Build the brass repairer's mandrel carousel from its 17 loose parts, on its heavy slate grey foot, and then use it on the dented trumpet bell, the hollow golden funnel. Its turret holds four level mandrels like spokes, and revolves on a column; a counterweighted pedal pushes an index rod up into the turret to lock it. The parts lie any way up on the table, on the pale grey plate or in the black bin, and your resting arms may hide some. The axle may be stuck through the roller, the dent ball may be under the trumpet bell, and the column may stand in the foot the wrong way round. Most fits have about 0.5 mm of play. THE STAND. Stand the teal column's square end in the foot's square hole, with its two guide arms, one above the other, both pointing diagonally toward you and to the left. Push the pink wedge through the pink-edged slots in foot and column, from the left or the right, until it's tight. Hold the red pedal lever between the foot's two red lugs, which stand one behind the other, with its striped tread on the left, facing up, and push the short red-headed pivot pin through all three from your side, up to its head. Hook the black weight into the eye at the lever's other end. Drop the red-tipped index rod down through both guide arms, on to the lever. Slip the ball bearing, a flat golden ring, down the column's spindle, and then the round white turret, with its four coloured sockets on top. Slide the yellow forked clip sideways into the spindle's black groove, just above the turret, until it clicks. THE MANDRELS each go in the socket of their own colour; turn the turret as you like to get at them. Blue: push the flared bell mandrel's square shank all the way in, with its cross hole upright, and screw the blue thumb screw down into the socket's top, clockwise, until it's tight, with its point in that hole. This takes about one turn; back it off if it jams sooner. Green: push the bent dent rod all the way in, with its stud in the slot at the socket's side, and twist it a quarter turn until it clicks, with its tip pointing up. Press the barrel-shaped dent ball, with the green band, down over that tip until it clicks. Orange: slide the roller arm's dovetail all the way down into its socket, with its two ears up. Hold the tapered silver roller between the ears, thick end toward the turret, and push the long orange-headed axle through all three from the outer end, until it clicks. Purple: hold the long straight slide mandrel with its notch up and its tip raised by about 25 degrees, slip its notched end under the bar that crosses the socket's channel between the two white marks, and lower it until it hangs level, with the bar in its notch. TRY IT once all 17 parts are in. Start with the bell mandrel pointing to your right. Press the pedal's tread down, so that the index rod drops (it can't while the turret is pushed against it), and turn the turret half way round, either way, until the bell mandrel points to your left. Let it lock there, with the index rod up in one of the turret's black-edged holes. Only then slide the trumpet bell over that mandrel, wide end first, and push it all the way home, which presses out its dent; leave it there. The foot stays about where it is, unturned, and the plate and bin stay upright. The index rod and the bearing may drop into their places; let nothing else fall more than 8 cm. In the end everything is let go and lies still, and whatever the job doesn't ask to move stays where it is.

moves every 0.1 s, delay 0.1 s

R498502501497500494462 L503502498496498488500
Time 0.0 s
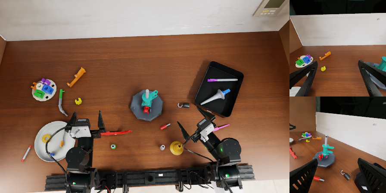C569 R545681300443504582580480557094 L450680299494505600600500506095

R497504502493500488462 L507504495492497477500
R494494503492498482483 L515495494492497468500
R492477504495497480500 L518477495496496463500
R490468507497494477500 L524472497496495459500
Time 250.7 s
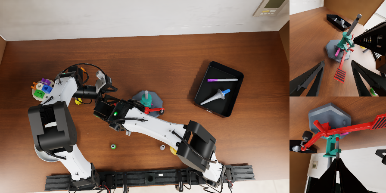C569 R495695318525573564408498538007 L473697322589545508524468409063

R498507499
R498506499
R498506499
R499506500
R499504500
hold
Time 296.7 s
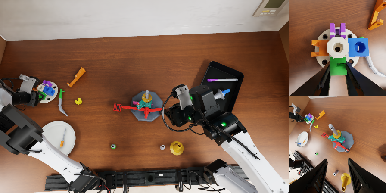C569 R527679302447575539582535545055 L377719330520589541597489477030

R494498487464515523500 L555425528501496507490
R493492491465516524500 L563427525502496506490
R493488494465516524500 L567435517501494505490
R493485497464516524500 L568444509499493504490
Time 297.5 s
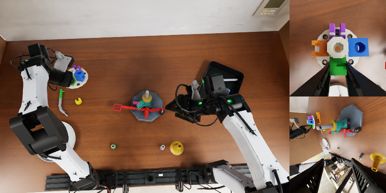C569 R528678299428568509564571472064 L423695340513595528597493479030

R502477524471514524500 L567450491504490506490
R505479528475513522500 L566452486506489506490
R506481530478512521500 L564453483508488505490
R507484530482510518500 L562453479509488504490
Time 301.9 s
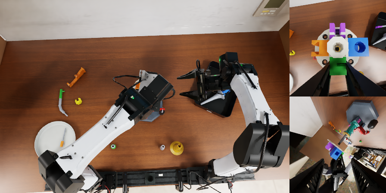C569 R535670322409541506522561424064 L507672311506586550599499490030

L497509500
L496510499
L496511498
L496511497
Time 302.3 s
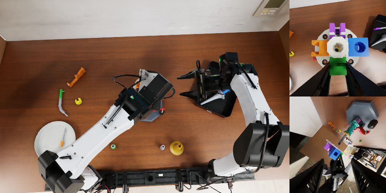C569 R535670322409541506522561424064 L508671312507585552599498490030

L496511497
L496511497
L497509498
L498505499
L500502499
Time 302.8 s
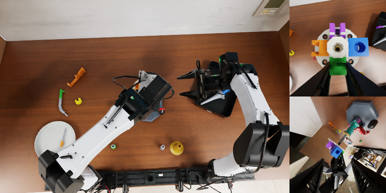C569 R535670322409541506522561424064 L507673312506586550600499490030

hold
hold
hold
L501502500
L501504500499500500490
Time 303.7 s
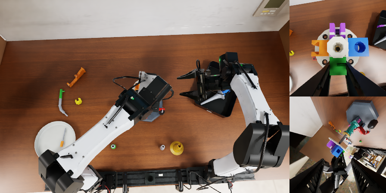C569 R535670322409541506522561424064 L507674312506586550599499490030

L500505500
L500504500
L500505500
L500504500
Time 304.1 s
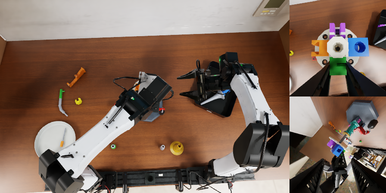C569 R535670322409541506522561424064 L507675312506586550599499490030

L500503500
L500502500
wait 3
L500502500
L500503500
L500504500
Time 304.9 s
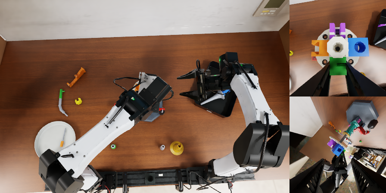C569 R535670322409541506522561424064 L507676312506587550599499490030

L500504500
L500504500
L500503500
L500503500
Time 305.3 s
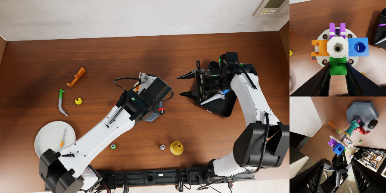C569 R535670322409541506522561424064 L507677312506587550599499490030

L500503500
L500504500
L500503500
L500503500
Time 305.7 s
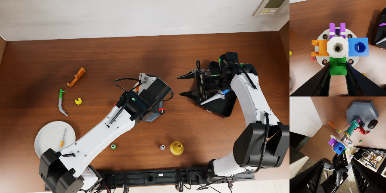C569 R535670322409541506522561424064 L507678312506587550599499490030

L500503500
L500503500
L500503500
L500503500
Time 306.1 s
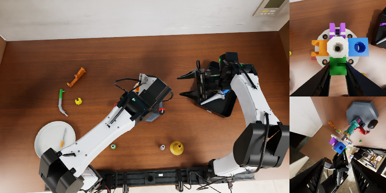C569 R535670322409541506522561424064 L507679312506587550599499490030

L500503500
hold
hold
hold
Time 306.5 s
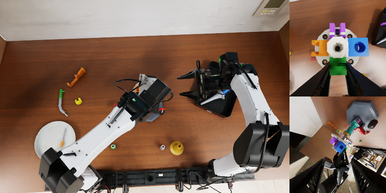C569 R535670322409541506522561424064 L507680312506587550599499490030

hold
L500502500
L500503500
L500504500
L500505500
L500507500
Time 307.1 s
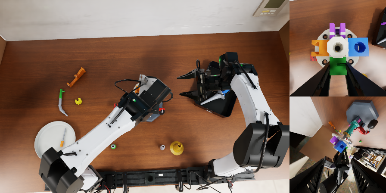C569 R535670322409541506522561424064 L507681312506587550599499490030

L500508500
L500506500
L500505500
L500506500
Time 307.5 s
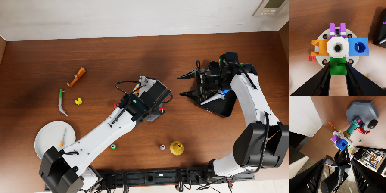C569 R535670322409541506522561424064 L507683312506587549599499490030

L500505500
L500503500
hold
hold
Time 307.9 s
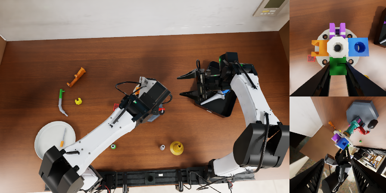C569 R535670322409541506522561424064 L507684312506587549599499490030

hold
L500502500500500499490
L501502500
L500505499
L501506500
L500508499
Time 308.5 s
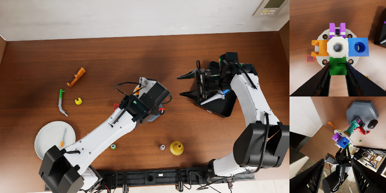C569 R535670322409541506522561424064 L507686312506587550599499490030

L500507499
L500507499
L500506500
L500507500
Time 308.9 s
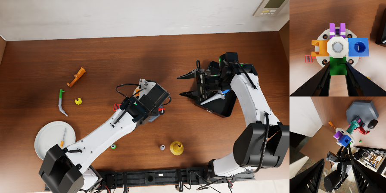C569 R535670322409541506522561424064 L507689312506587550599499490030

L500507500
L500505499
L501502500
hold
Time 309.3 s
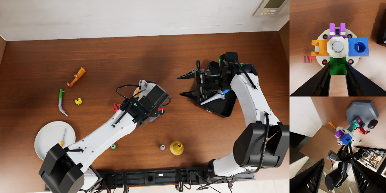C569 R535670322409541506522561424064 L507691312506587550599498490030

hold
L501500500500501500522
L501501500500501500522
L500501500499501500518
L499502498
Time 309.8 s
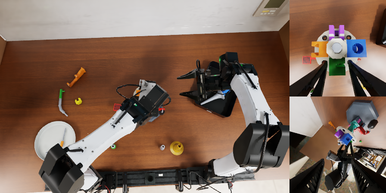C569 R535670322409541506522561424064 L507690312507586550599498490050

L499502498
L500501498
L500501498
hold
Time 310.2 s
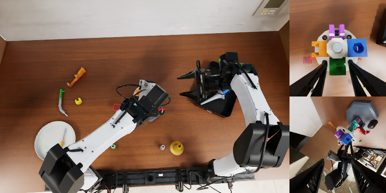C569 R535670322409541506522561424064 L507690312507586550599498489050

hold
hold
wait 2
L496487488499499502500
L491474474497499504500
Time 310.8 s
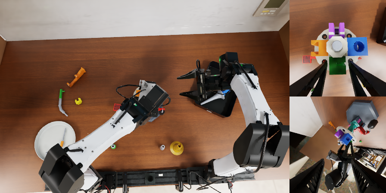C569 R535670322409541506522561424064 L506691311506588548599499489050

L483458480501497499500
L480446491508495493500
L459461504509489493487
L442479511507484495487
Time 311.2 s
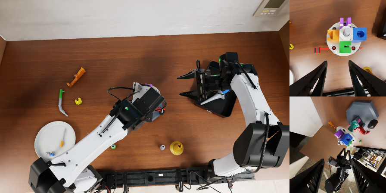C569 R535670322409541506522561424064 L499680304504588547600500491048

L430502514504481498494
L429519513501482500500
L430529514500483501500
L431533514500484501500
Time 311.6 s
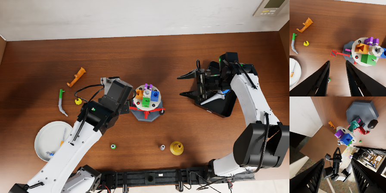C569 R535670322409541506522561424064 L475677311496584554599495516038

L432538512499485501500
L433541510498485502500
L436544506497487502500
L440548503495488502500
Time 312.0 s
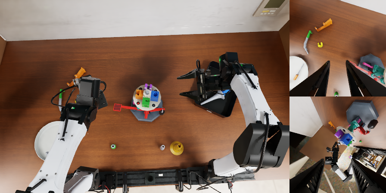C569 R535670322409541506522561424064 L450686318483582555592493538038

L449551500494490501500
L457550499493492500500
L469547499494495500500
L477545501494497499500
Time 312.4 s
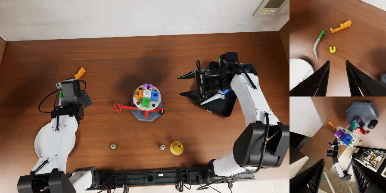C569 R535670322409541506522561424064 L431698321473582551585495552038

L488545498492499499500
L493544495491500498500
L499534493492501498500
L501522493494501498500
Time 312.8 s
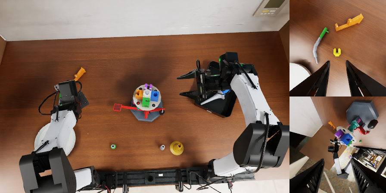C569 R535670322409541506522561424064 L426709322472584546584498555038

L503514495497501499500
L502512495497501499500
L502512495497501499500
L502513495497501499500
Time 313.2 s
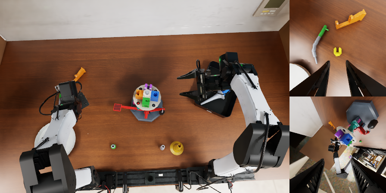C569 R535670322409541506522561424064 L426710322473585545584498554038

L502511495
L501507496
L501503499
hold
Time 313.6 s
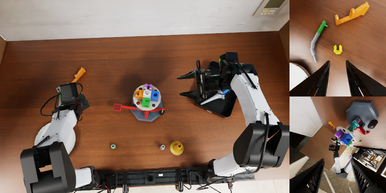C569 R535670322409541506522561424064 L426713321474586544584499554038

hold
hold
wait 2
L497509505
L495516509
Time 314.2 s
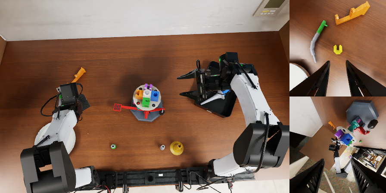C569 R535670322409541506522561424064 L426713321474586544584498554038

L495518507
L495516505
L495512506
L496511505
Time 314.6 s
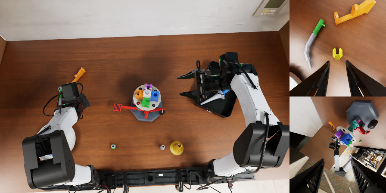C569 R535670322409541506522561424064 L424719324474586544584498554038

L497509505
L497505504
L497504504
L496503505
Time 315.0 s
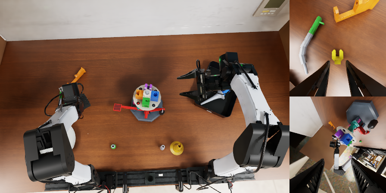C569 R535670322409541506522561424064 L424723325474586543584499554038

L496504506
L496505506
L497502506
L498499505
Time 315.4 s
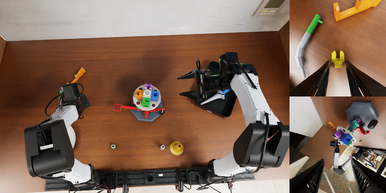C569 R535670322409541506522561424064 L423725325474587543584499554038

L498496505
L498496505
L498496505
L498496505
L498496505
L498496505
L499496504
L499497503
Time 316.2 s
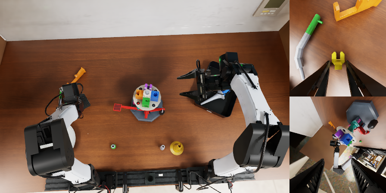C569 R535670322409541506522561424064 L423725326474587543584499554038

L500498502
hold
hold
hold
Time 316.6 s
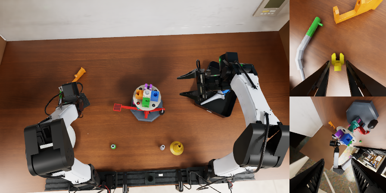C569 R535670322409541506522561424064 L422725327474586543584499554038

hold
L500500499500500499462
L500500499500500499462
L500500499500500499486
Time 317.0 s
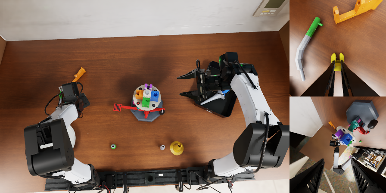C569 R535670322409541506522561424064 L423725327474586544584498554013

L500500499500500500489
L500500499500500500489
L500500499500500500489
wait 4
L504488491495503499490
L508476482490505498490
L521456488493515498490
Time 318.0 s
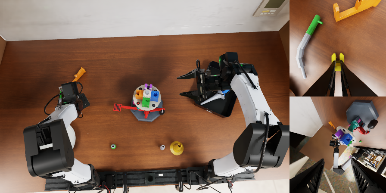C569 R535670322409541506522561424064 L423724323476589538585500553012

L529439503501523499490
L541434512506533499490
L552439511506540499490
L559449505504543499490
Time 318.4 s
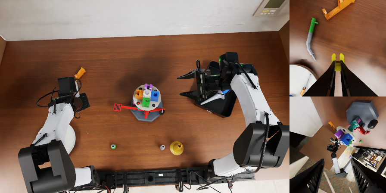C569 R535670322409541506522561424064 L432708319487592536594501533012

L560454501503544498490
L560455499504545498490
L560455499505545498490
L560456497507545497490
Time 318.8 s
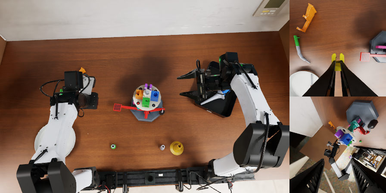C569 R535670322409541506522561424064 L449695317506593536599498490012

L561456495508545496490
L561458493508545496490
L562458492509545495490
L563460495510544495490
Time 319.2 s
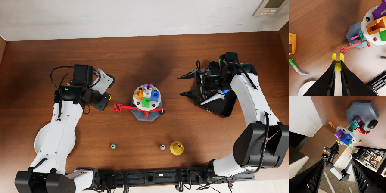C569 R535670322409541506522561424064 L466683314525591532585496447012

L564464497510542494490
L565475503509537494490
L565485507508532495490
L552500506504522496490
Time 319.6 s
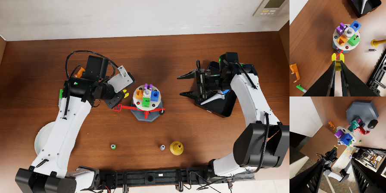C569 R535670322409541506522561424064 L484673314541587528556499417012

L540511505501514497490
L526514502499507499490
L520514501499504499490
L514513498498503499490
